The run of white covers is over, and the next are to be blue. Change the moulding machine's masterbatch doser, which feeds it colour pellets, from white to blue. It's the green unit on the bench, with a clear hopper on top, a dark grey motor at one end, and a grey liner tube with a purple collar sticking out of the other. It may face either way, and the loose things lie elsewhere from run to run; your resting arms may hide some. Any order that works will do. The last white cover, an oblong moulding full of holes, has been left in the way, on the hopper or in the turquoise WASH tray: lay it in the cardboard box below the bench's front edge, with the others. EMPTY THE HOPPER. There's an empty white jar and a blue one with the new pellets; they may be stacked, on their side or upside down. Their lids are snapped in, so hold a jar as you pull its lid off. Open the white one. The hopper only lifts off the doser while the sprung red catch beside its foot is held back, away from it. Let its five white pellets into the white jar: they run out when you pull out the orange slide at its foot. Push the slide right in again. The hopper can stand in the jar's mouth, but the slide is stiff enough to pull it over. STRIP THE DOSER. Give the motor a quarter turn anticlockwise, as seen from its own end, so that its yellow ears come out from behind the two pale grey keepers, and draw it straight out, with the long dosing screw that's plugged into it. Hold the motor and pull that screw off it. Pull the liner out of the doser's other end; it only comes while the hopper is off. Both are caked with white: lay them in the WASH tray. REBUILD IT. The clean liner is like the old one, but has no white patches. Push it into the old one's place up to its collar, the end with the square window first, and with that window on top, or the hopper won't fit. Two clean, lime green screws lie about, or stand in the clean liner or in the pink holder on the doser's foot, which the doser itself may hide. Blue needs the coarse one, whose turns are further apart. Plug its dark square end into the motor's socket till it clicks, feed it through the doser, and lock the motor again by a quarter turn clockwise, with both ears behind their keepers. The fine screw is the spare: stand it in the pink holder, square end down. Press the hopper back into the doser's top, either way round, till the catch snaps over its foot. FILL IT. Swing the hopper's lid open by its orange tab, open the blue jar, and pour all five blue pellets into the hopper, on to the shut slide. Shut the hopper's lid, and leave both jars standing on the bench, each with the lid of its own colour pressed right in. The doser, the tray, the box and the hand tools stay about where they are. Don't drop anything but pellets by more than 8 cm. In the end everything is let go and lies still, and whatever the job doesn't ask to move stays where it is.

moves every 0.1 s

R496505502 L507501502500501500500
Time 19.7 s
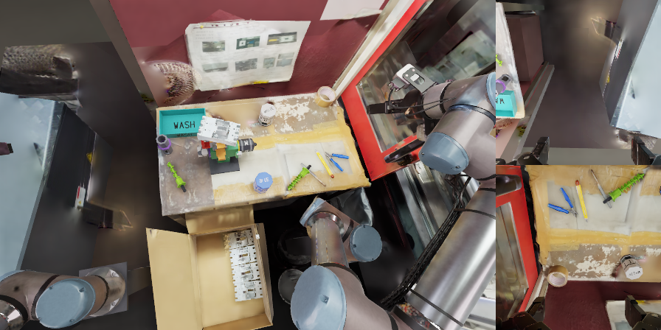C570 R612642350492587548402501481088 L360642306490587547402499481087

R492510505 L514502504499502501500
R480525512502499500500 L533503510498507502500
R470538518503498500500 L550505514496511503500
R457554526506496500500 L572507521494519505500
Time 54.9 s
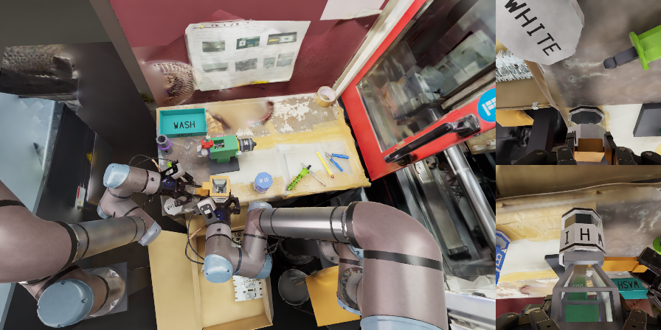C570 R494716302497555583400499498069 L474729303576565501498501600035

L493500500
L496500500
L497500500
L498500500
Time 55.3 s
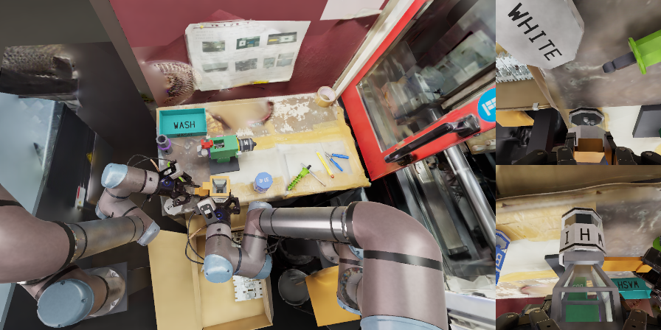C570 R494716302497555583400499498069 L473729303576565501499501600035

hold
hold
hold
hold
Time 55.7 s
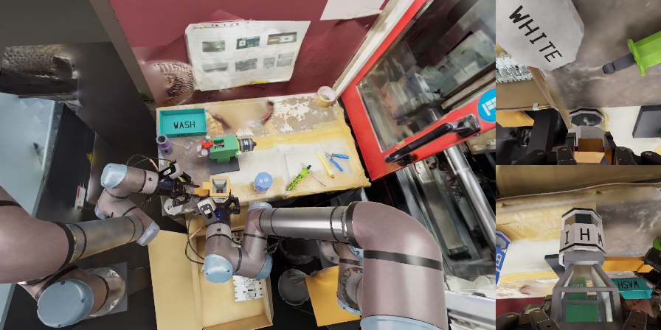C570 R494716302497555583400499498069 L473729303576565501499501600035

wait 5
L506500500
L512500500
L519500500
L525500501
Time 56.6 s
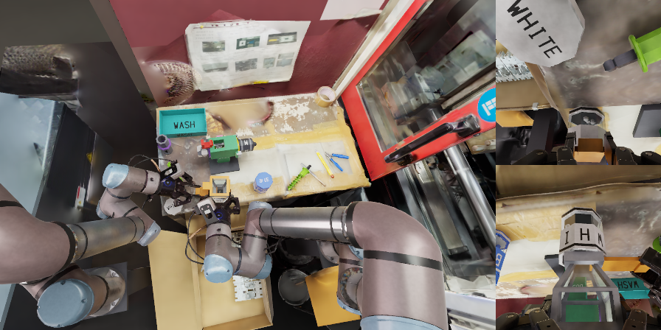C570 R494716302497555583400499498069 L475729303576565501498501600035

L525500501
L523500501
L517500500
L512500500
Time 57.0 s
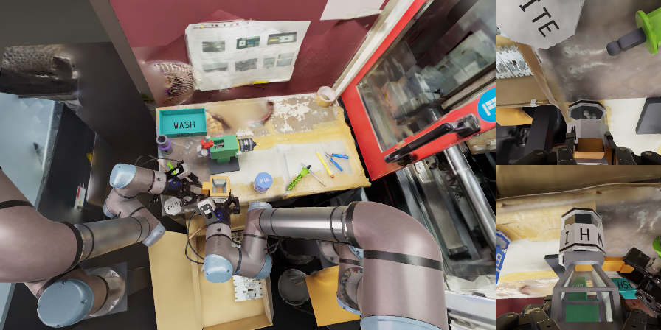C570 R494716302497555583400499498069 L480729303576565501498501600035

L508500500
L505500500
L503500500
L503500500
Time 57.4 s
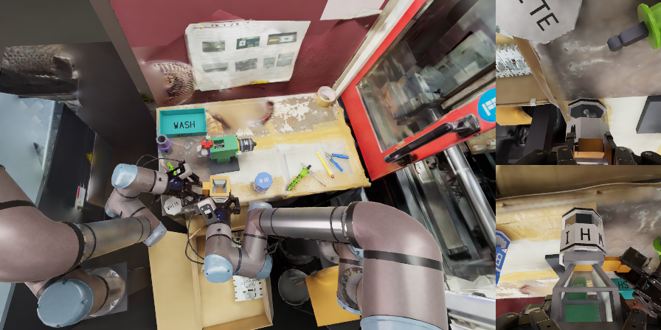C570 R494716302498555583400499498069 L481730303576565501498501600035

L502500500
L502500500
L502500500
L502500500
L502500500
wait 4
R500501499500500500520 L501500500500500500526
R500500499500500500520 L500500500500500500526
R500500499500500500520 L500500500500500500526
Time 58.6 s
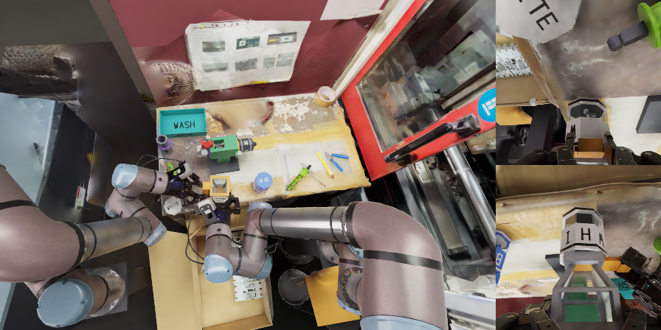C570 R494716302498555583400499498069 L481730303576565501498501600038

R500500499500500500520 L500500500500500500526
R501496493500500500519 L499500500500500500519
R501491487 L499500500500500500505
R502481473
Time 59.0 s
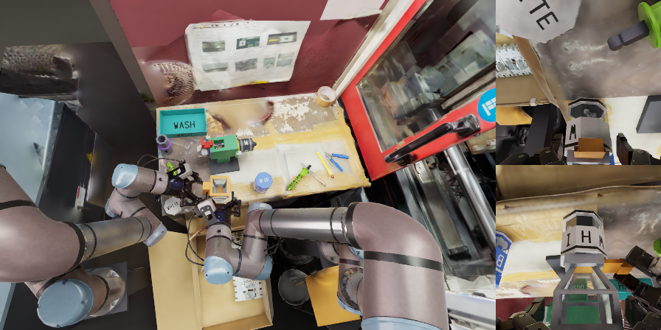C570 R494716301498555583400500498088 L481730303576565501498501600061

R502470460
R507458462494504498487 L494495500
R514449469488508496487 L489490500
R526451502474518493487 L477478500
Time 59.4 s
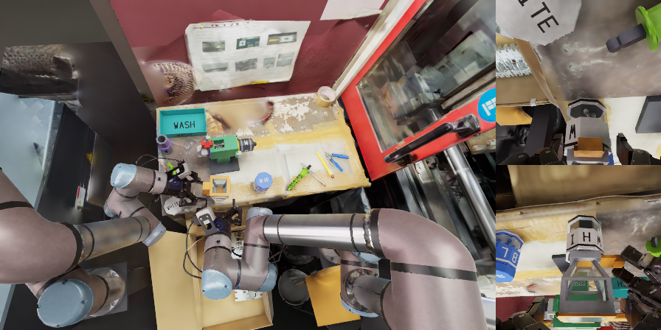C570 R495710293500557582400501499088 L480729304576565501498501600061

R536456533463527491490 L466467499
R542466556453536492500 L466446505500499500500
R545474568446543493500 L469427510500498500500
R543482569443548497500 L486414522500496500500
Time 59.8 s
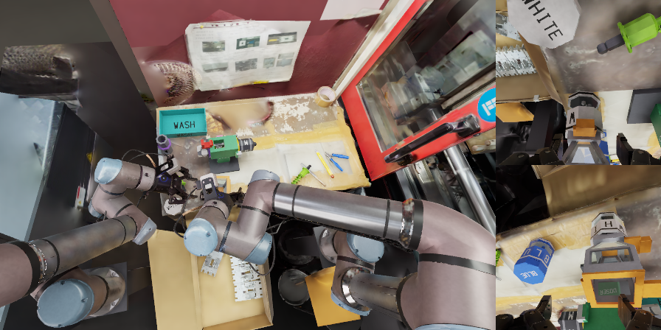C570 R504701303524582552404513524075 L472718305576565501497501600061

R540486568442552501500 L502405533501495500500
R535490565443555505500 L521409547501494500500
R532494563445557508500 L536414557501493500500
R529496562448559512500 L550429568501493500500
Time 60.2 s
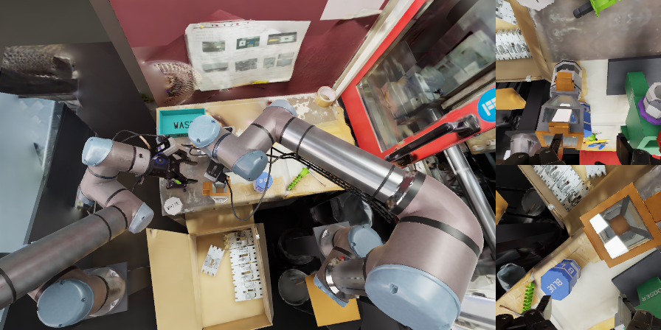C570 R513699319533594495421531553075 L475696315576565505493500600061

R526498563450561514500 L561442575501493500500
R525501565453563517500 L569461580500493500500
R524504567455564519500 L573476584500493500500
R523510571458565520500 L571492580500494500500
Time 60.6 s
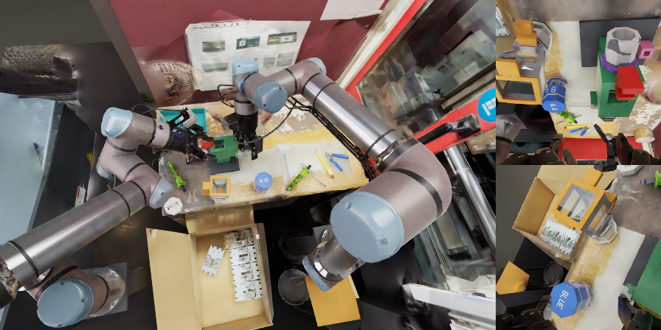C570 R519700332511587452445546570075 L489686331575565509488500599061

R524515575460565521500 L568503576500495499500
R518525569466560520500 L554509561500496499500
R514534562471554519500 L542511547
R506535541478542514500 L528508531
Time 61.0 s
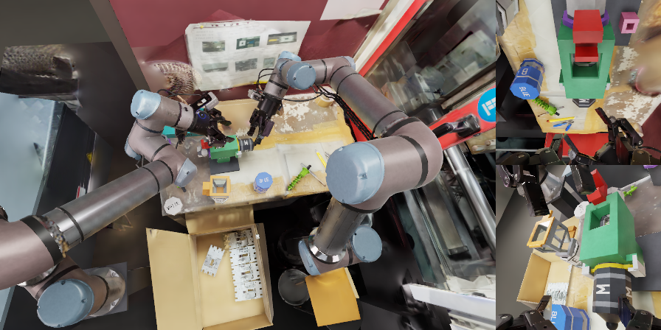C570 R524706350462563433477564573075 L504687349575565513483500599061

R499532524484531511500 L517506518
R497522512490520507500 L510503510
R497513505494511504500 L506501505
R498507502497506502500 L503501502
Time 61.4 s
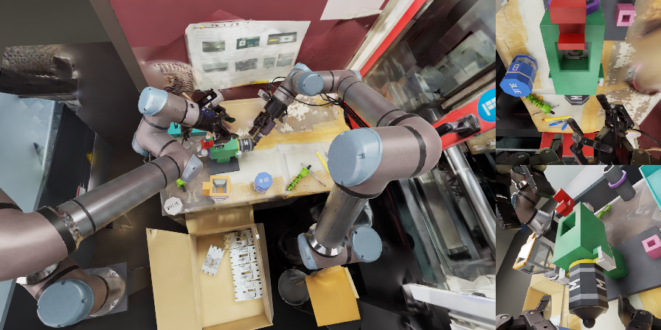C570 R524713354445553436486570570075 L507688352575564513483500599061

R499503501499503501500 L502500501
hold
hold
hold
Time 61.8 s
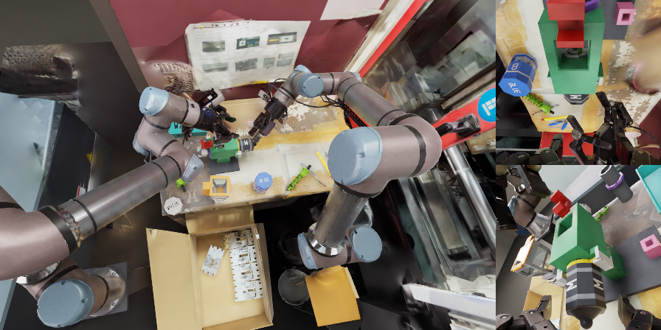C570 R524713354443552437487571570075 L508688352575564513483500599061

hold
R500498500
R500498500
hold
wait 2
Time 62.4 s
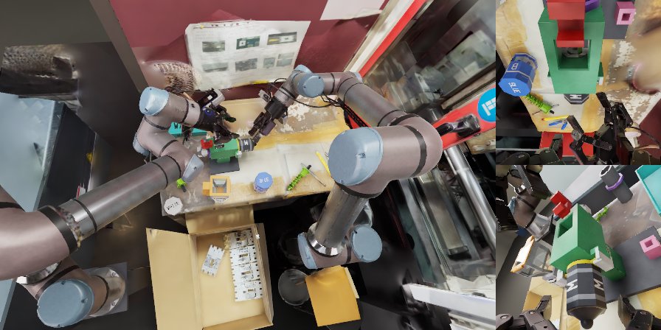C570 R524713354443552437487570570075 L508688352575564513483500599061

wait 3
R497504498500500502500
R494507496500499503500
R487513489500499504500
R482518482500499504500
R481519481499500503500
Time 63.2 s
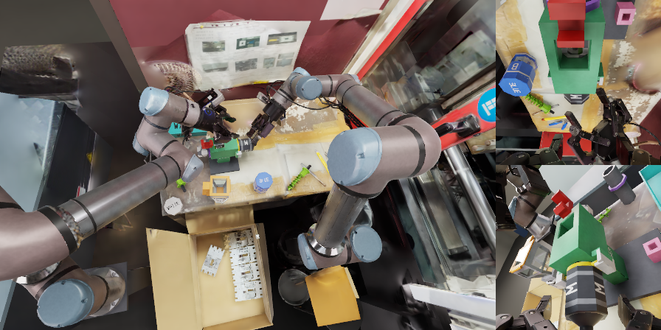C570 R522714353442552437485570570075 L508688352575564513483500599061

R483517482
R488513486
R492509491
R496506494
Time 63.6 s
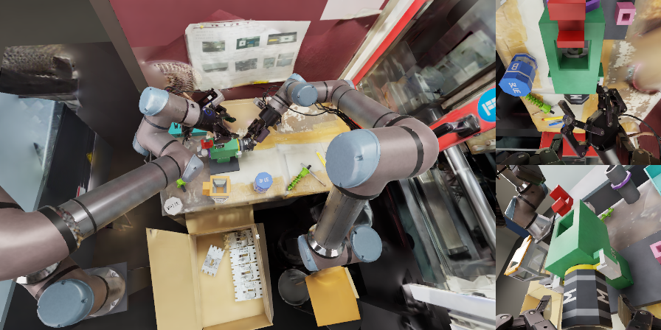C570 R518718349441550437484570570075 L508688352575564513483500599061

R498504497
R499503498500500500460
R499503498500500500460
R499502499500500500460
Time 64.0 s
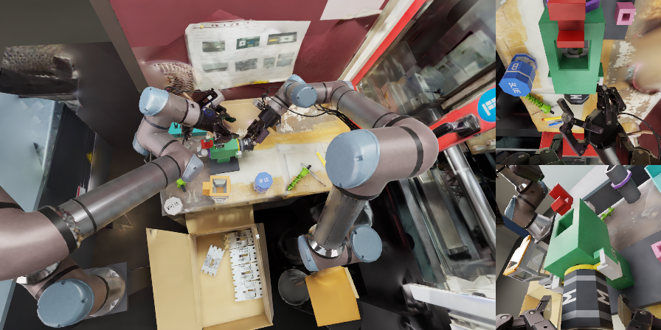C570 R518718348441550437484570570075 L508688352575564513483500599061

R499502499
R500501500500500500460
R500501500500500500460
R500500500501500500460
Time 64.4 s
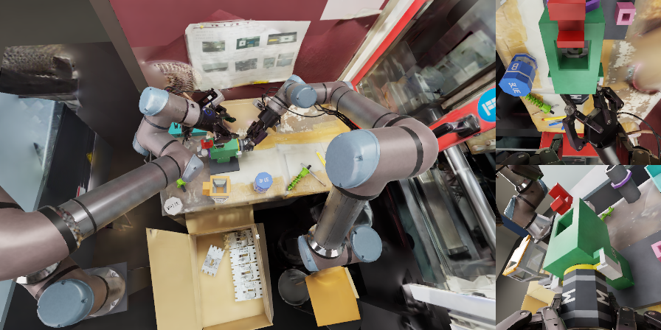C570 R517719348441550437484570570051 L508688352575564513483500599061

R500500500502500500460
R500500500505500501490
R500500501508500501490
R500500501513500502490
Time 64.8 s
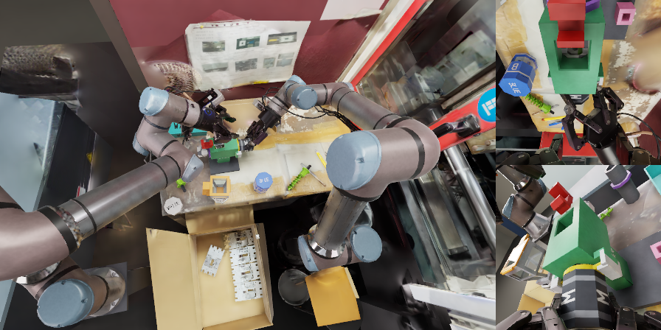C570 R517719348441552438484567572052 L508688352575564513483500599061

R500500501516500502490
R500499501521500503490
R500499502525501503490
R500498502529501504490
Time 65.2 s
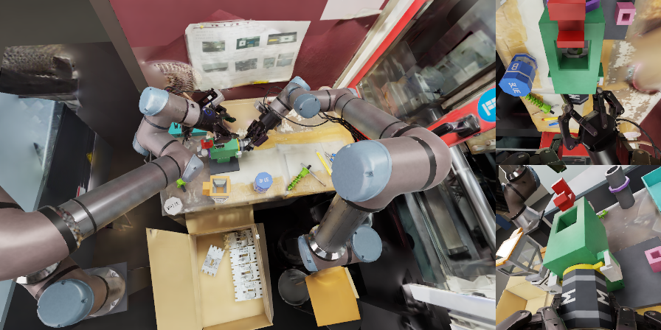C570 R517719349440559446483557580052 L508688352575564513483500599061

R500498502532501504490
R500497502533501504490
R500497502534501505490
R500496501535501505490
